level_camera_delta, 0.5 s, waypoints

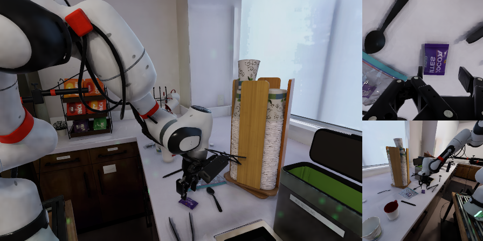R 10 457 588, -13 99 11, -63 0 -77, 60. Camera 512, -1 27 96, 100 4 0

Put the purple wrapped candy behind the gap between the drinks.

R500537505500494501499
